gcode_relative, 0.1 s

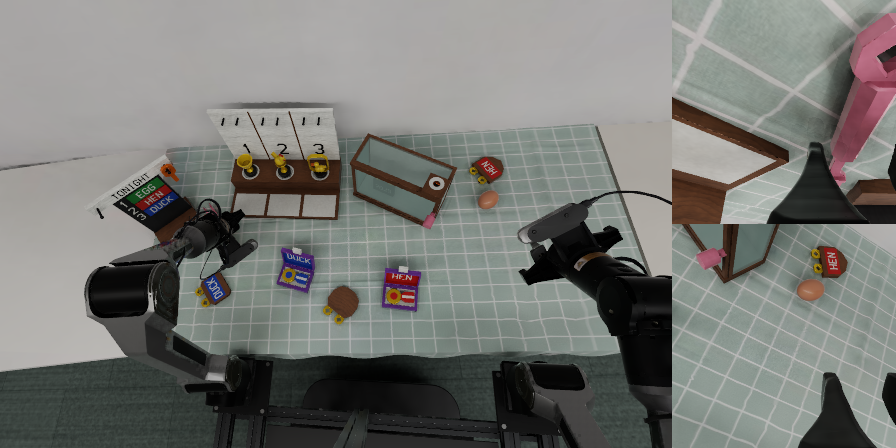R 221 -298 249, 61 -1 -79, 40 -86 32, 34. L 346 385 27, 39 31 -87, -63 78 0, 40. Camera 0 0 850, 39 10 -91, 2 -100 -9

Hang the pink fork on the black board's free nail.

T1 G91 G1 X0.0 Y0.0 Z0.0 A0.0 B0.0 C0.0 S34.4
T2 G91 G1 X1.2 Y1.0 Z-2.3 A0.0 B0.0 C0.0 S38.7
